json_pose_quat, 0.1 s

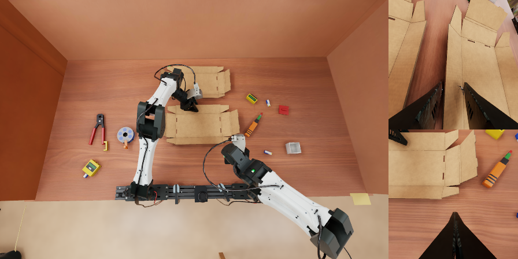R 191 -154 74, 57 1 -82, 1 -100 -1, 0. L 431 13 21, -25 -67 -70, -94 -1 34, 39. Camera 39 25 878, 30 0 -95, -1 -100 0
{"right": {"position": [0.191, -0.154, 0.074], "rotation": [0.005, -0.955, -0.003, -0.298], "gripper": 0.000}, "left": {"position": [0.431, 0.013, 0.021], "rotation": [0.361, 0.696, -0.605, 0.138], "gripper": 0.039}}

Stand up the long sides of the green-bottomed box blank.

{"right": {"rotation": [0.004, -0.955, -0.002, -0.297]}, "left": {"position": [0.429, 0.014, 0.031], "rotation": [0.371, 0.699, -0.594, 0.145], "gripper": 0.027}}
